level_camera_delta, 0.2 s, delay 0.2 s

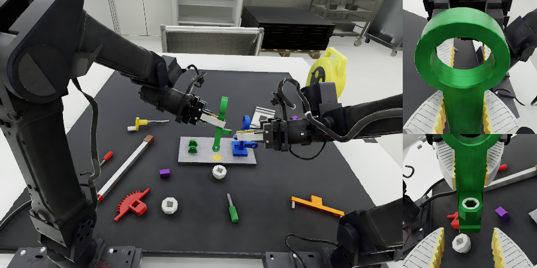R 108 329 379, -98 20 6, 15 50 85, 31. L 55 309 403, 92 25 -31, -15 -50 -85, 22. Camera 522, 2 65 76, 100 -4 0

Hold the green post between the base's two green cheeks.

R501498501501500500499 L497498507503499500478
